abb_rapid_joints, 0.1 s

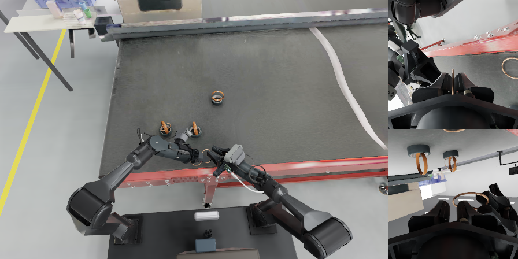R joints 22 58 -11 -42 -37 40, 230 -99 146, 69 69 -20, -68 72 15, 10. L joints -33 88 -60 -57 51 19, 202 -52 149, -6 -77 -63, 37 57 -73, 3. Camera -96 -6 936, 48 -3 -87, -11 -99 -2
T_ROB_R: MoveAbsJ [22.2,58.2,-10.9,-42.4,-36.9,39.8], vmax, fine, tool0;
T_ROB_R: g_MoveTo 10.0;
T_ROB_L: MoveAbsJ [-32.6,88.0,-60.3,-57.5,50.6,18.5], vmax, fine, tool0;
T_ROB_L: g_MoveTo 2.7;

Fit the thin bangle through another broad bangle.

T_ROB_R: MoveAbsJ [20.3,56.4,-11.0,-47.2,-36.0,44.3], vmax, fine, tool0;
T_ROB_R: g_MoveTo 9.4;
T_ROB_L: g_MoveTo 0.0;
